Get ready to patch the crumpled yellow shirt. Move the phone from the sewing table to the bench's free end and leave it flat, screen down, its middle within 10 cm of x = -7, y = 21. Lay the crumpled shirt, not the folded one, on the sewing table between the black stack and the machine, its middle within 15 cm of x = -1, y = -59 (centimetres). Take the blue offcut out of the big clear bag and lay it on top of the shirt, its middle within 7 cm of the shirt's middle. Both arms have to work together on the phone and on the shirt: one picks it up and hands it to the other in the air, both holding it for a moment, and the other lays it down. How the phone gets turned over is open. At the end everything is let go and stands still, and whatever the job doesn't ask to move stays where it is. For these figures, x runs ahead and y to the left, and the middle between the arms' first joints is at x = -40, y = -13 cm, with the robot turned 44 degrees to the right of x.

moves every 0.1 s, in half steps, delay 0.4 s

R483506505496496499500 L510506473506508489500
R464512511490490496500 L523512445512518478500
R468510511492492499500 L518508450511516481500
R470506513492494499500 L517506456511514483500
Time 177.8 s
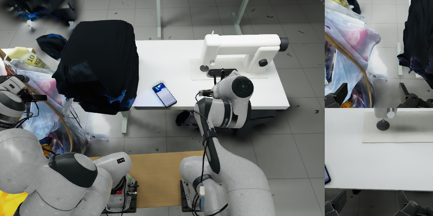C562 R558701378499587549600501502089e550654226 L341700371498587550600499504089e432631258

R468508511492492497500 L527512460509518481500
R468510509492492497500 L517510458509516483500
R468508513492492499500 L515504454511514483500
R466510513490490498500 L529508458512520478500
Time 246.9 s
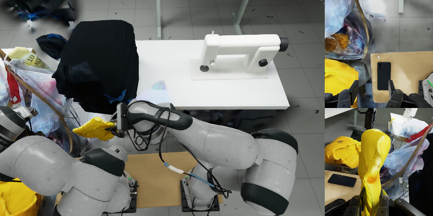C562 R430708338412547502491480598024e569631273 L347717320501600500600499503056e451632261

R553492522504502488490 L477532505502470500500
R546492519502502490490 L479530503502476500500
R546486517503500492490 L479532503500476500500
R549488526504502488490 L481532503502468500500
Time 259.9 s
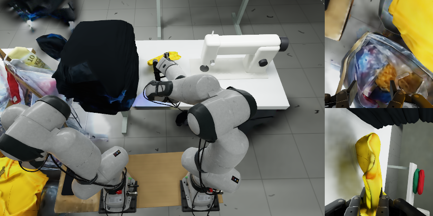C562 R500715450480548585488412546023e543631314 L314783329480598505412484456061e401635306

R508522451492498499490
R510520447490500498490
R507522444488498498490
R508518451490498496490
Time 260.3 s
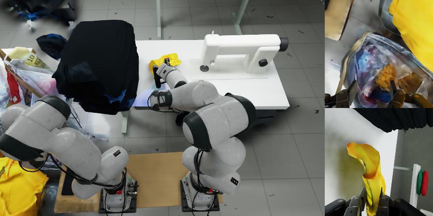C562 R500718440479551583487414549023e539629306 L314783329480598505412484456061e401635306

R510518449492500497490
R507518457490500498490
R510520449488498498490
R507510469494498499490
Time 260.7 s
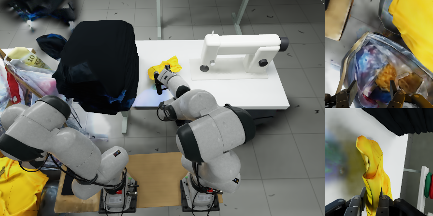C562 R501722430479557580485418555023e535627296 L314783329480598505412484456061e401635306

R506510477494500499490
R504510476494500499490
R505510470492500497490
R506508475
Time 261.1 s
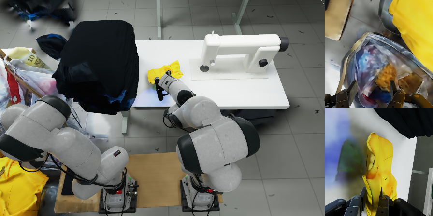C562 R502725422479561576483421559023e535627289 L314783329480598505412484456061e401635306

R505510481
R505512481496500499490
R505512479
R507510479494500499490
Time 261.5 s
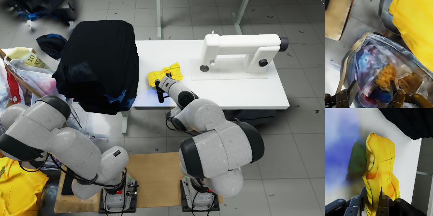C562 R503726418479564574481423561023e537627285 L314783329480598505412484456061e401635306

R505510481
R504510486
R503510492
R503508492
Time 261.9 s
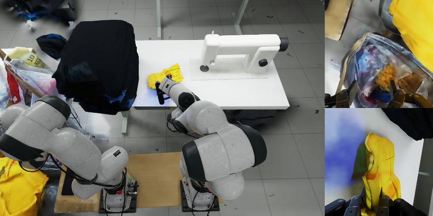C562 R503727415479565573481424562023e538627283 L314783329480598505412484456061e401635306

R503508494
R503508494
R503506494
R503504496
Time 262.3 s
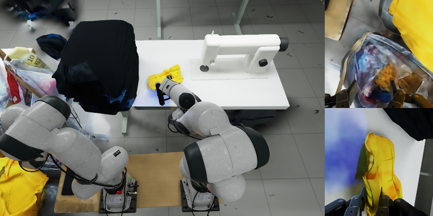C562 R504727414479566572481425563023e539627282 L314783329480598505412484456061e401635306

R503504496
hold
hold
hold
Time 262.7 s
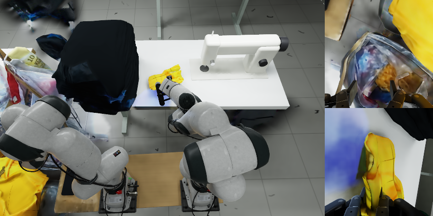C562 R504728413479566572481425563023e539627282 L314783329480598505412484456061e401635306

hold
hold
hold
hold
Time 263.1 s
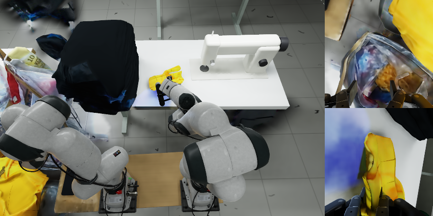C562 R504728413479566572481425563023e539627281 L314783329480598505412484456061e401635306

hold
hold
hold
hold
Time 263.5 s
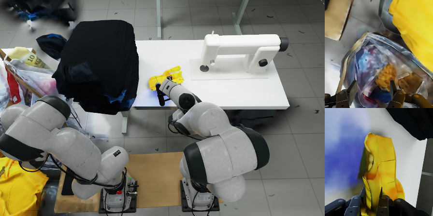C562 R504728413479566572481425564023e539627281 L314783329480598505412484456061e401635306

hold
hold
hold
hold
